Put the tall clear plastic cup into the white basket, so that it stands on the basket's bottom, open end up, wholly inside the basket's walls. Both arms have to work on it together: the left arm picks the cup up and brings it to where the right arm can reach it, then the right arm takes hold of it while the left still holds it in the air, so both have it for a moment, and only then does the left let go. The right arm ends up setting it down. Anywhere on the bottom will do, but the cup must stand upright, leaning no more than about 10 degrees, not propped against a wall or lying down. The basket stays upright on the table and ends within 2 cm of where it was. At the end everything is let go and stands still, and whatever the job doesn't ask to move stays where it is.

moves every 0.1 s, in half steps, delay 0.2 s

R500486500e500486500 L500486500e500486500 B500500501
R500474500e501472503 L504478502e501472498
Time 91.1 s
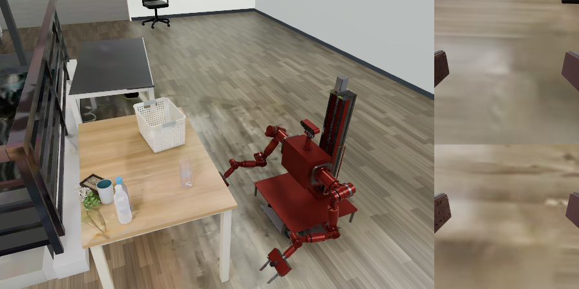C534 R479957747431566470461501592094e592917799 L573974568433569471461501592094e689920613 E500508

R500466500e501464503 L504470502e501464498
R500464500e501464503 L502466501e500464500
R500464500e501464503 L502466501e500464500
R500466500e501464503 L502468501e500464500
R502466501e501464503 L502468501e500464500
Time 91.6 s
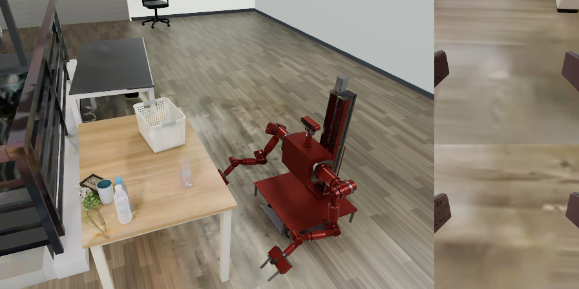C534 R479950747431566470461501592094e592911799 L574968568433569471461501592094e689914613 E500508

R502464501e502464501 L502468501e501464498
R500464500e500464500 L502466501e501464498
R501466498e499464502 L502466501e500464500
R500466500e499464502 L502468501e500464500
R500464500e499464502 L502468501e500464500
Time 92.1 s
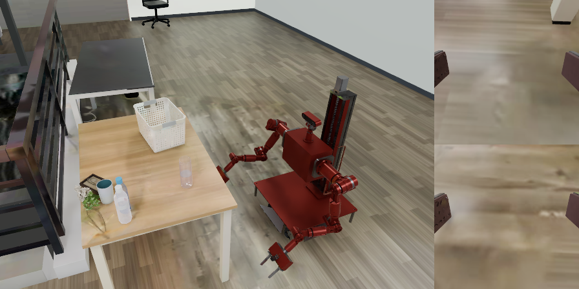C534 R479941747431566470461501592094e592902799 L574959568433569471461501592094e689905613 E500508

R500464500e499464502 L502466501e501464498
R500466500e502464501 L502466501e501464498
R500466500e502464501 L502468501e500464500
R500464500e501464503 L502468501e500464500
R502466501e501464503 L502466501e501464498
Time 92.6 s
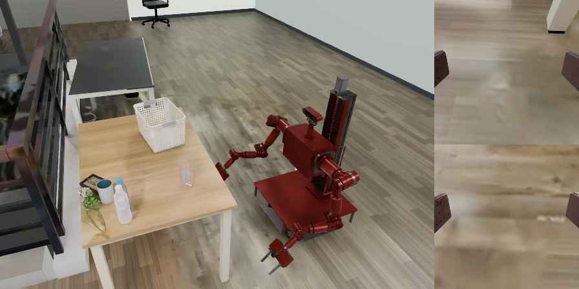C534 R479934747431566470461501592094e592894799 L574951568433569471461501592094e689897613 E500508

R502466501e501464503 L502466501e501464498
R500464500e499464502 L502468501e500464500
R500464500e500464500 L502468501e500464500
R500466500e500464500 L502468501e500464500
R500466500e499464502 L502468501e500464500
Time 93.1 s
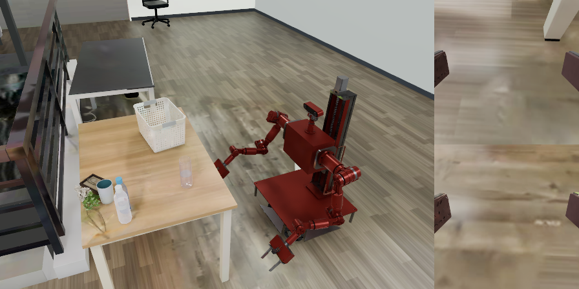C534 R479924747431566471461501592094e592885799 L574941568433569471461501592094e689887613 E500508

R500464500e499464502 L502466501e501464498
R500464500e499464502 L501466503e501464498
R500466500e499464502 L502466501e500464500
R502466501e502466501 L502468501e500464500
R502464501e502464501 L502468501e501464498
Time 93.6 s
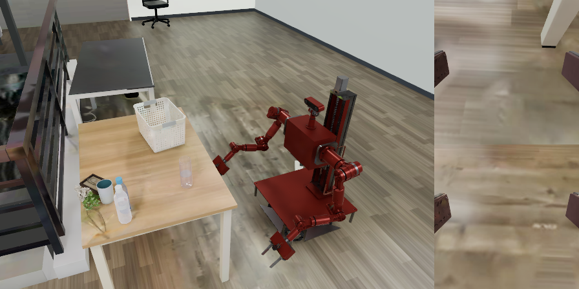C534 R479915747431566471461501592094e592876799 L574932568433569471461501592094e689879613 E500508

R500466500e499464502 L502466501e501464498
R500466500e499464502 L502466501e500464500
R500464500e499464502 L502468501e500464500
R500464500e499464502 L502468501e500464500
R500466500e499464502 L502466501e500464500
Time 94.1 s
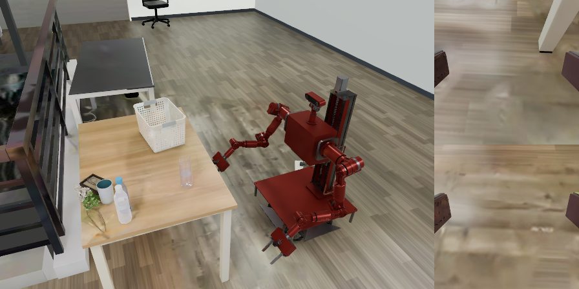C534 R479906747431566470461501592094e592867799 L574924568433569471461501592094e689870613 E500508

R500466500e502464501 L502468501e501464498
R500464500e500464500 L502468501e501464498
R502466501e501464503 L502466501e500464500
R502466501e501464503 L502466501e500464500
R500464500e499464502 L502468501e500464500
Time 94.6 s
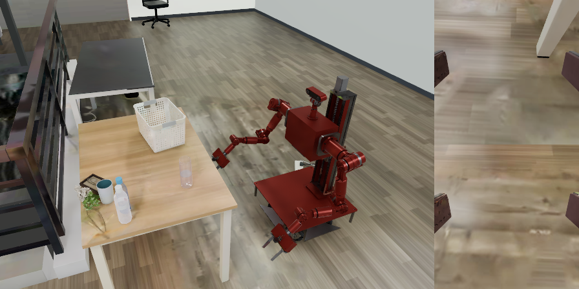C534 R479898747431566471461501592094e592858799 L573915568433569471461501592094e689861613 E500508

R501464498e500464500 L502468501e501464498
R500466500e500464500 L502466501e501464498
R500466500e499464502 L502466501e500464500
R500464500e499464502 L502468501e500464500
R500464500e499464502 L502468501e500464500
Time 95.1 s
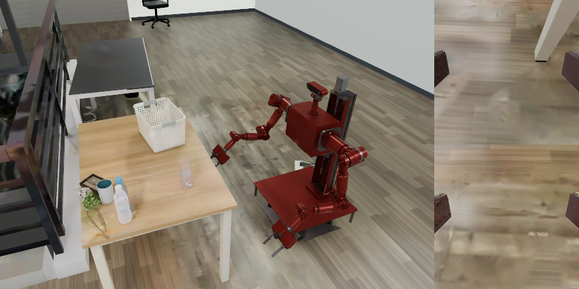C534 R479889747431566471461501592094e592850799 L573906568433569471461501592094e689852613 E500508

R500466500e499464502 L502466501e501464498
R502466501e502466501 L501466503e501464498
R500464500e502466501 L502468501e500464500
R500466500e499464502 L502468501e500464500
R500466500e499464502 L502468501e500464500
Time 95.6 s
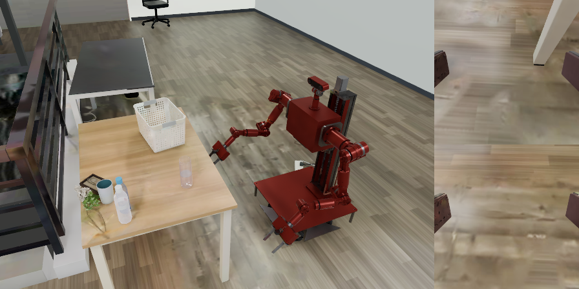C534 R479880747431566471461501592094e592841799 L574898568433569471461501592094e689844613 E500508

R500464500e499464502 L502466501e501464498
R500466500e499464502 L502466501e501464498
R502466501e501464503 L502468501e500464500
R502464501e502464501 L502468501e500464500
R500464500e500464500 L502466501e501464498
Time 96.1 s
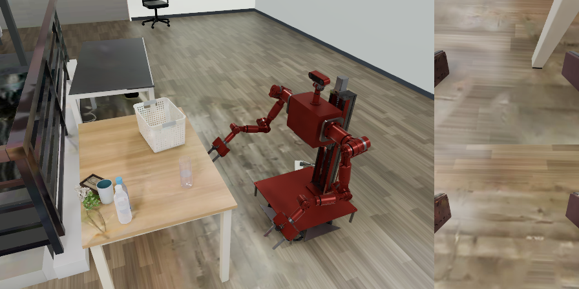C534 R479872747431566471461501592094e592833799 L574890568433569471461501592094e689836613 E500508

R500466500e499464502 L502466501e501464498
R500466500e499464502 L502468501e500464500
R500466500e499464502 L502468501e500464500
R500464500e499464502 L502466501e500464500
R500464500e500464500 L502466501e500464500
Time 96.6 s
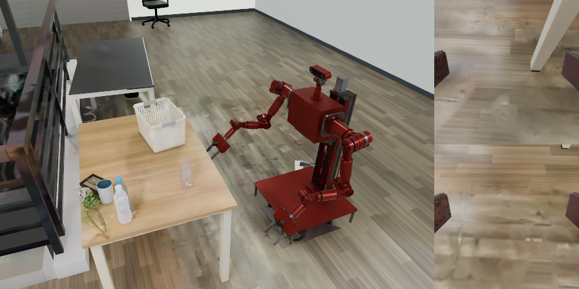C534 R479863747431566471461501592094e592824799 L574880568433569471461501592094e689826613 E500508

R503478499e502476501 L502480501e501476498
R502492501e501490503 L502494501e501490498
Re499498502 Le500498500
Re500498500 Le500498500
Re500498500 Le500498500
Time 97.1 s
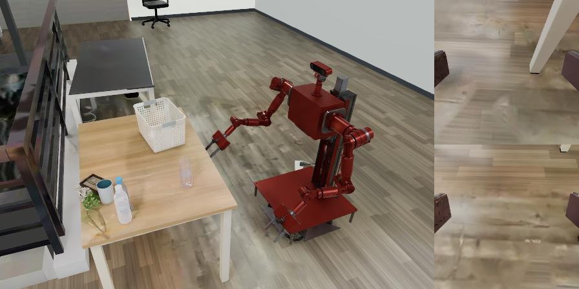C534 R479857747431566470461501592094e592818799 L574875568433569471461501592094e689820613 E500508

Re499498502 Le501498498
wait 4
R498484499e498486499 L500486500e500486500
R500472500e500472500 L500472500e500472500
R500464500e500464500 L502464501e500464500
R500464500e500464500 L500464500e500464500
R500464500e500464500 L500464500e500464500
R500464500e500464500 L500464500e500464500
R500464500e500464500 L500464500e500464500
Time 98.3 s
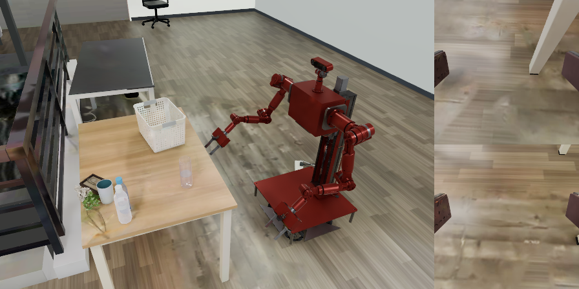C534 R479850747431566471461501592094e592811799 L574868568434569471461501592094e689814613 E500508

R500464500e500464500 L499464502e500464500
R500464500e500464500 L499464502e500464500
R500464500e500464500 L500464500e500464500
R500464500e500464500 L500464500e500464500
R500464500e500464500 L500464500e500464500
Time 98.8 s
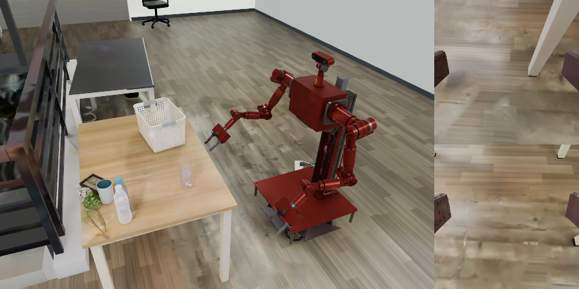C534 R479841747431566471461501592094e592802799 L574859568434569471461501592094e689805613 E500508

R500464500e500464500 L500464500e500464500
R500464500e500464500 L500464500e500464500
R500464500e500464500 L500464500e500464500
R500474500e500474500 L500474500e500474500
R500488500e500488500 L500488500e500488500
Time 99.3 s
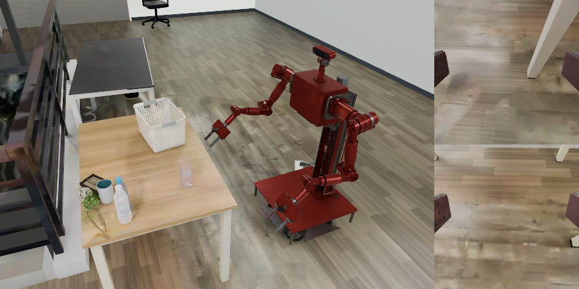C534 R479833747431566471461501592094e592794799 L574850568434569471461501592094e689797613 E500508

Re500494500 Le500494500
Re500494500 Le500494500
Re500496500 Le500494500
Re500496500 Le500494500
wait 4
E430631
E430631
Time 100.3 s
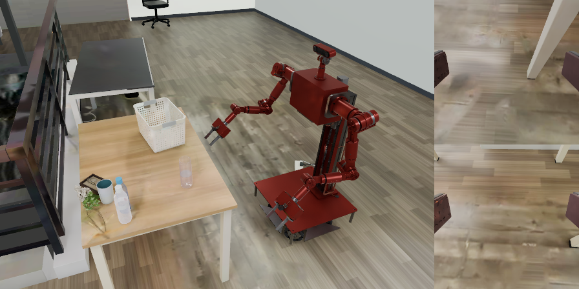C534 R479831747431566471461501592094e592792799 L574848568434569471461501592094e689795613 E500508

E472588
E498525
hold
hold
R503478492498496502500 L489484517499504504500
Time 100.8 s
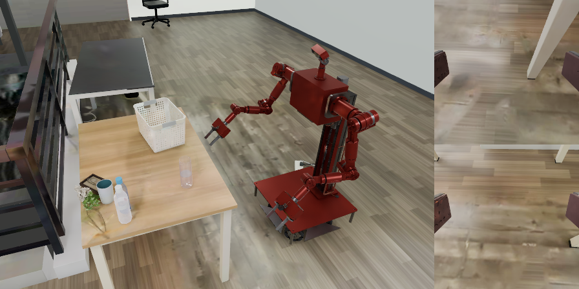C534 R479831747431566471461501592094e592792799 L574848568434569471461501592094e689795613 E486534

R506454485497494506500 L477468531499510508500
R512422474495490509500 L461444555500518514500
R515398466492486513500 L448426573501524520500
R516386462490484515500 L441418582501526522500
R516382462490484515500 L441418582499526522500
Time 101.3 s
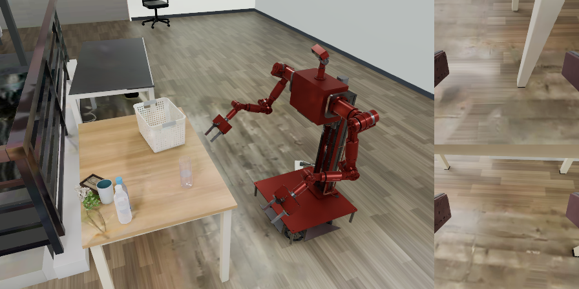C534 R481818742430561464456502590094e591792800 L567839577426563478470499595094e689795612 E486534

R518380462490484515500 L441414584499526522500
R518380462490484515500 L441414584499526522500
R516382460492484515500 L441416582498528524500
R516378460492482515500 L441414584500528524500e466492460
R518378460490482515500 L441412584501526522500
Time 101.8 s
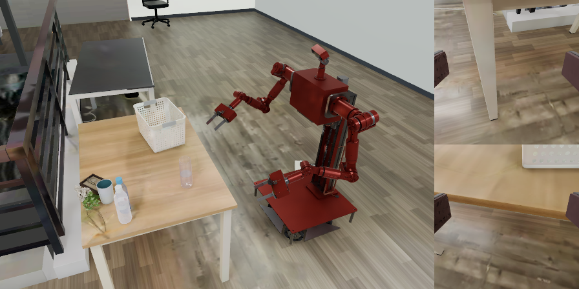C534 R486787732429548448443504582094e586790801 L551817599411546498495496600094e686794607 E486534

R518378462490484515500 L439412584499526522500
R516378460489484517500 L446420575499524520500
R516376460489484517500 L453430566499522518500
R515390466490486513500 L464450547500516514500
R515404470492486511500 L475466533498510510500
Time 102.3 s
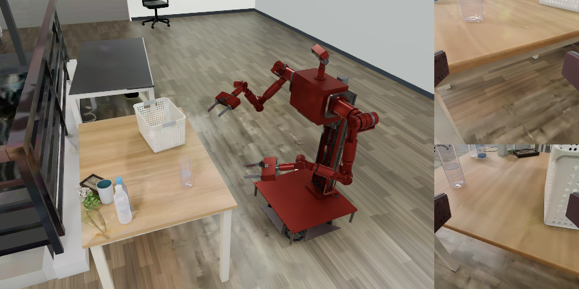C534 R491755721433533434430502572094e574784797 L536795621406527520520498598094e675792599 E486534

R512432477495490507500 L490484515
R506452485497494506500 L497494504
R503478492
R500492498
hold
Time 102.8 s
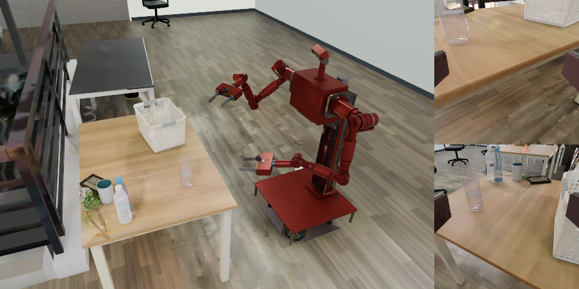C534 R494736716437525426424500565094e564778792 L532789626406521525526500597094e670790596 E486534

hold
B504499502
B509497503
B514495504
B517494505
B517493505
B517493505
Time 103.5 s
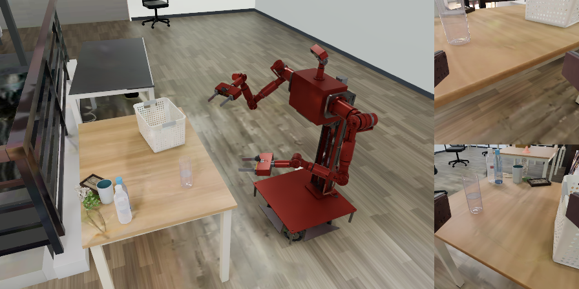C534 R492736714437524426424500565094e561778791 L531789625406521525526500597094e668790596 E486534

B517493505
B517493505
B517493505
B517493505
B517493505
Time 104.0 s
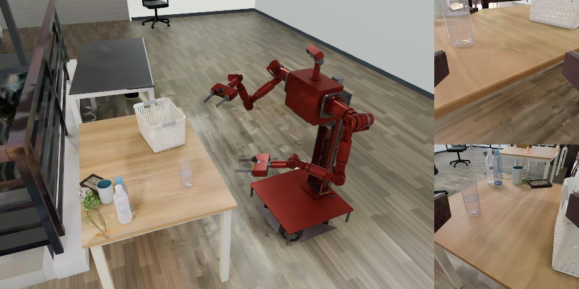C534 R485736712438524425423500564094e554778790 L526789623405521524524500597094e664790596 E486534

B518493505
B518493505
B518493505
B517493505
B517493505
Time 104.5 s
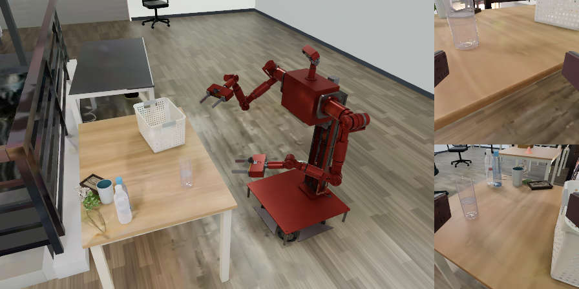C534 R479736709439524424422500563094e547778788 L520789621405521523523500597094e659790595 E486534

B517493505
B517493505
B517493505
B517493505
B517493505
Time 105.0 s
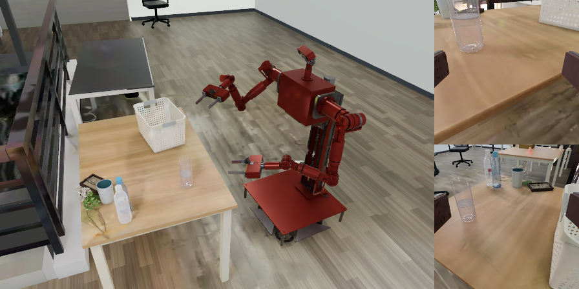C534 R473736706440524424421500562094e539778786 L515789619405521521522500598094e654790595 E486534

B517493505
B517493505
B517493505
B517493506
B517493506
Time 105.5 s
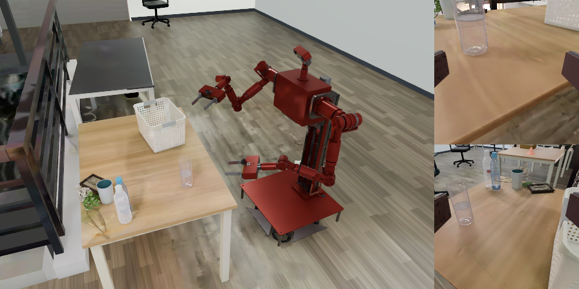C534 R467736703441524423420500561094e532778784 L510789617404521520521500598094e650790594 E486534

B517493505
B518493505
B518493505
B518493505
B517493505
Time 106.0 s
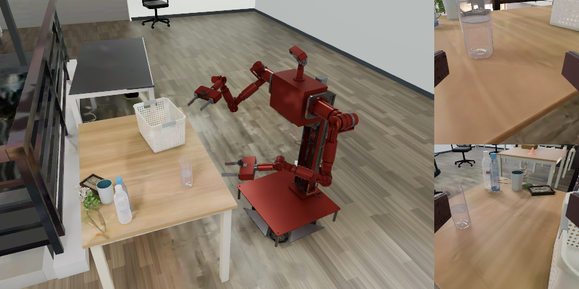C534 R461736700442524422420500560094e525778782 L506789614404521519519500598094e645790594 E486534

B517493505
B517493505
B517493505
B517493505
B517492505
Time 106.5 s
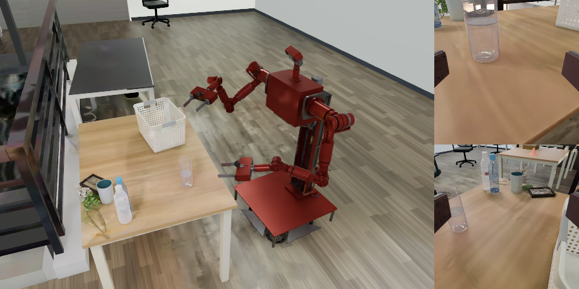C534 R455736697443524421419500558094e518778779 L501789612404521518518500598094e640790593 E486534

B517492505
B517493505
B517493505
B517493505
B517493505
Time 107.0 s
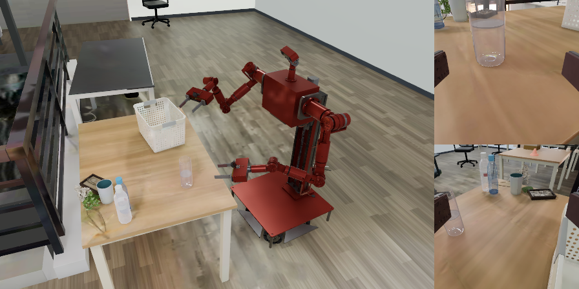C534 R449736694444524421418500557094e511778777 L496789609404521516517500599094e636790593 E486534

B517493505
B517493505
B517493505
B517493505
B517493505
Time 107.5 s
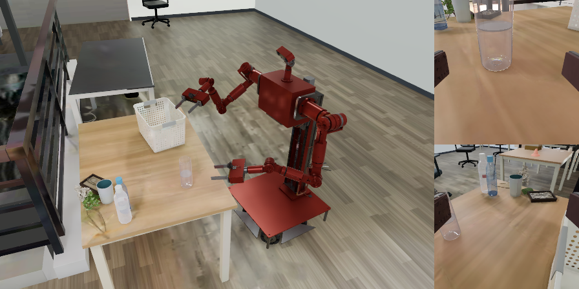C534 R443736691445524420417500556094e504778775 L491789607403521515515500599094e631790592 E486534

B518493505
B517493505
B518493505
B517493505
B517493506
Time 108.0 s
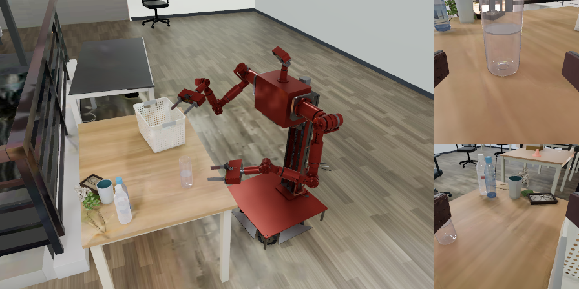C534 R437736688446524419417500555094e497778772 L486789604403521514514500599094e626790591 E486534

B517493505
B517493505
B513494504
B508496502
hold
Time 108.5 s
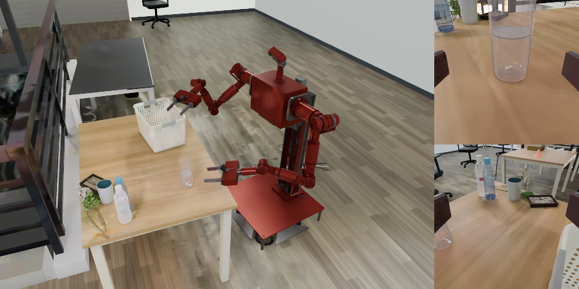C534 R431736685447524418416500554094e490778770 L481789601403521513513500599094e622790590 E486534

hold
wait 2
L481502507
L464508514
L439512522
L421516526
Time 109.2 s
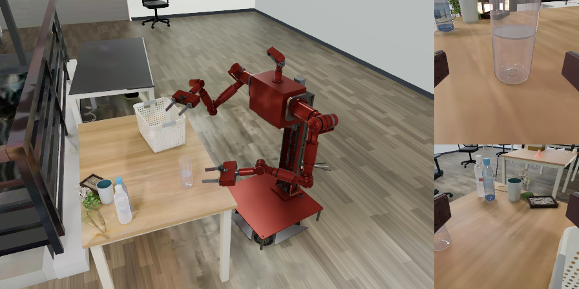C534 R430736684448524418416500554094e488778769 L478790602403522512513500599094e618790591 E486534

L418512523
L424510517
L438508511
L448506507
L463504504
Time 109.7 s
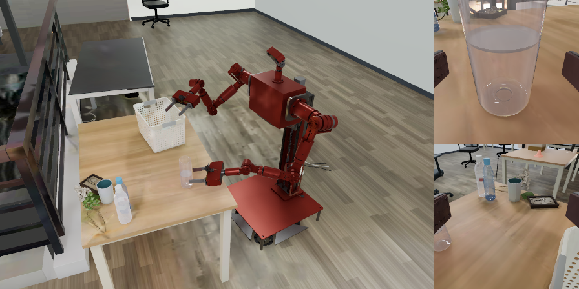C534 R430736683448524418416500554094e488778769 L459795607403522513513500599094e602787598 E486534

L472502504
L485500502
L496498501
hold
hold
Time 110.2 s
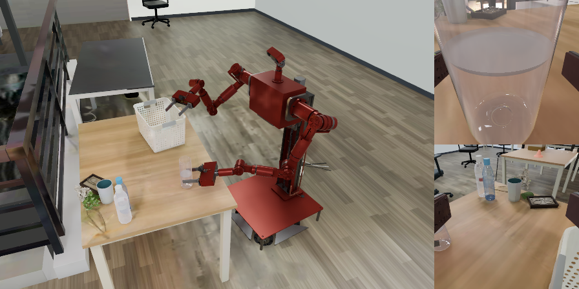C534 R430736684448524418416500554094e488778769 L451796608403522513513500599094e594783600 E486534

hold
L497498497502500499460
L494498492502500499460
L495498494500500500471
L499500498500500500483
L500500500500500500483
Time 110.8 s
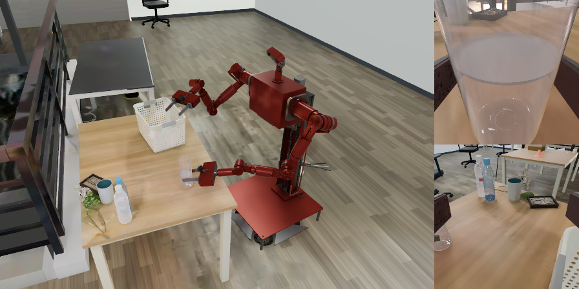C534 R430736684448524418416500554094e488778769 L451795607403522513513499599068e593783599 E486534

L500500500500500500483
L500478500
L500456500
L499424504496502501490
L495400509494502500490
L490384518489504501490
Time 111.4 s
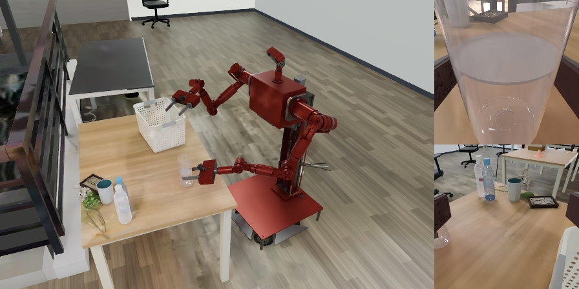C534 R430736684448524418416500554094e488778769 L451790607403523513513500599068e592781597 E486534

L489380524485508502490e456454458
L488378526482510503490e450442450
L487380523480508502490
R511484491498494501500 L483380530479510502490
R522466484495488503500 L481382536476512503490
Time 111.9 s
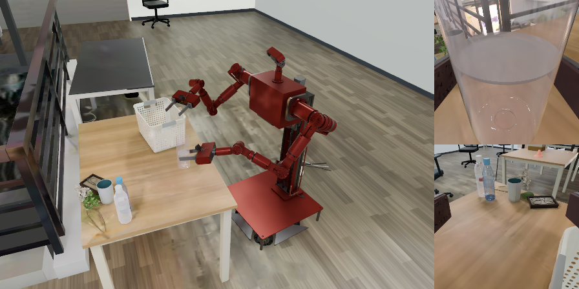C534 R430736684448524418416500554094e488777769 L448760612404524515518512598068e582771589 E486534

R527454481495484503500 L477398549472514504490
R530448478493482502500 L471406562465516504490
R530446476493480502500 L467444569461518503490e448410499
R530448476495480503500 L464474573460520502490e456426514
R530446476494482505500 L468492564463518504490
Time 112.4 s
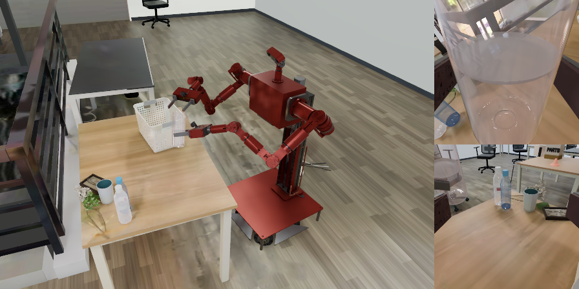C534 R436726679459520411409501542094e484773766 L442733626406526521530538587068e567750585 E486534

R532446476493482504500 L474500559470514503490
R527456479493484502500 L481500542479510502490
R522464484496488501500 L487500530487508500490
R511482493498494501500 L494500513494504500490e494502519
R502492499 Le500510515
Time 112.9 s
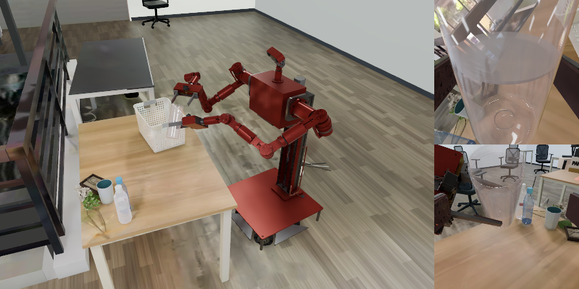C534 R444714673473514405404500527094e479767761 L435733641408531526540560569068e559738590 E486534

hold
hold
hold
hold
hold
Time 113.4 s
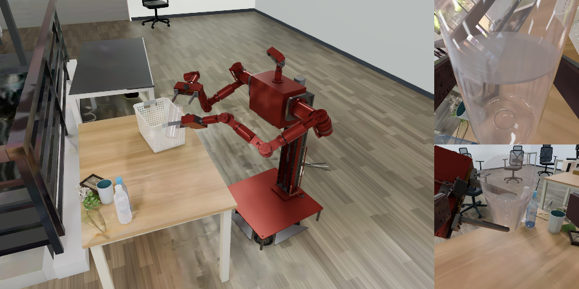C534 R445712672475513404403500525094e478766759 L434733641409531526540562567068e559738592 E486534

R495500482502500499500
R491498466
R489500447
R484504435502498499500
R487506440
R490502449
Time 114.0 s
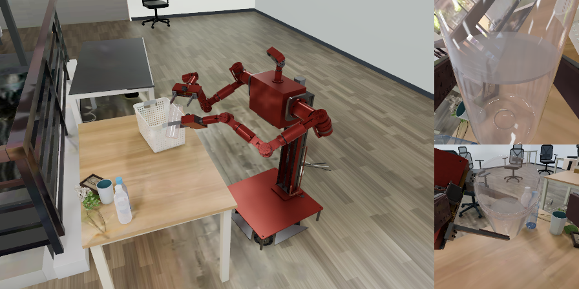C534 R443712666475514404403501526094e478764756 L434733641409531526541562567068e559738592 E486534

R492504462
R495502475
R497500489e511502484
R499498496e510502488
hold
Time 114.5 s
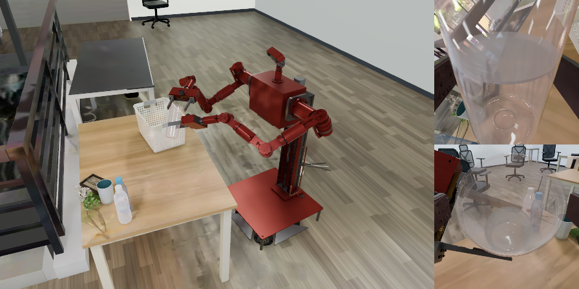C534 R440714654476515404403501524094e479762749 L434733641409531526540562567068e559738592 E486534

hold
R500500500500500500460
R500500500500500500460
R500500500500500500471
R500500500500500500482
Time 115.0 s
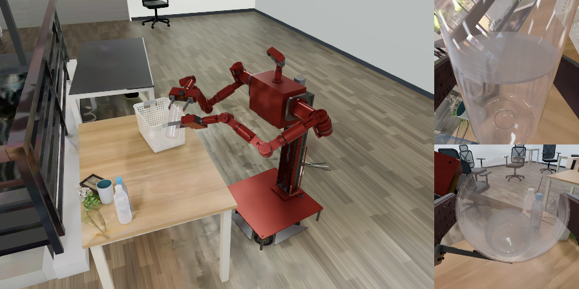C534 R440713653476515404403501525074e480762748 L434733641409531526540562567068e559738592 E486534

R500500500500500500482
R500500500500500500482
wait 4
L500500500500500500527
L500500500500500500527
L500500500500500500516
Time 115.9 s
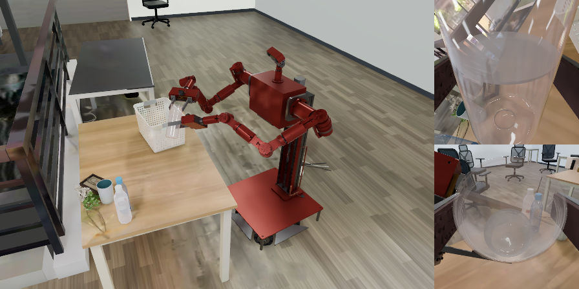C534 R440713653476515404403500525069e480762748 L434733641409531526540562567073e559738591 E486534

hold
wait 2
L522490490
L546482480
L567478470
L584472464e531532459
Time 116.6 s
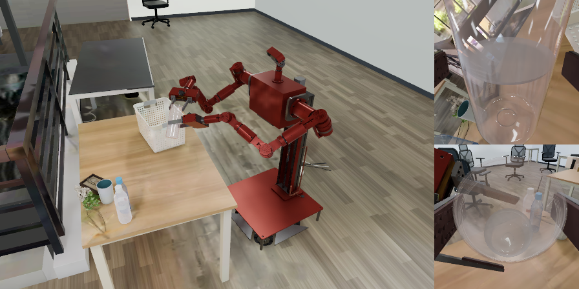C534 R440714653476516404403500525069e480762748 L438731641409531527540562567094e560739590 E486534

R495500524500504500490 L565478469e524528474
R488500548500506500490 L544486480
R479500584498510499490 L522494490
R473500611498514499490e497520551 L505498497
R467502624499516502490e495518559 L500500500
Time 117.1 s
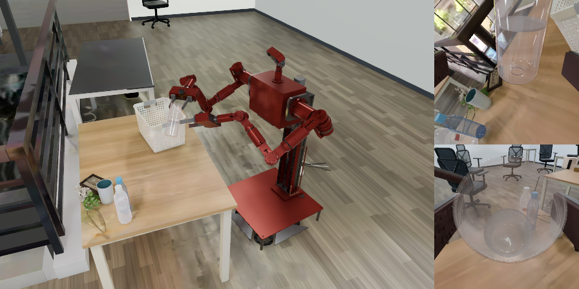C534 R438714660473515405404500527069e479763751 L453725633408531526540563567094e566744581 E486534

R467502624500516500490 Le499508510
R468502626500516500490 Le499510510
R468502628500516500490
R468502628500516500490
R468502626500516500490
